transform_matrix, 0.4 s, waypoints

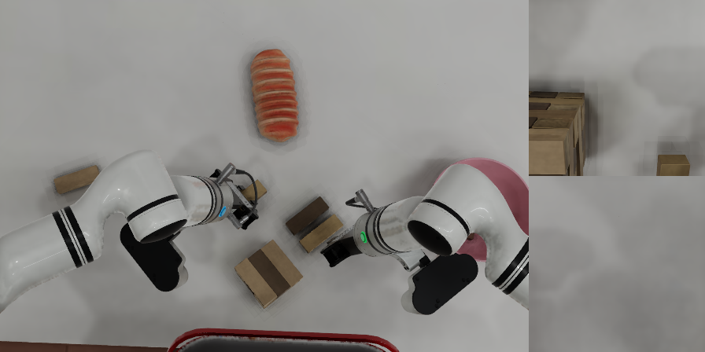R 270 -81 41, 5 26 -96, -63 75 17, 0. L 330 53 49, 23 -26 -94, 75 66 0, 21. Camera 104 15 1061, 25 1 -97, 4 -100 0
right matrix: -0.772 -0.633 0.052 0.270 -0.601 0.754 0.264 -0.081 -0.207 0.173 -0.963 0.041; gripper: 0.000
left matrix: -0.622 0.749 0.228 0.330 0.702 0.663 -0.260 0.053 -0.346 -0.001 -0.938 0.049; gripper: 0.021

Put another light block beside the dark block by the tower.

right matrix: -0.772 -0.633 0.052 0.270 -0.601 0.754 0.264 -0.081 -0.206 0.173 -0.963 0.041
left matrix: -0.601 0.769 0.217 0.344 0.722 0.639 -0.266 -0.018 -0.343 -0.003 -0.939 0.025; gripper: 0.015
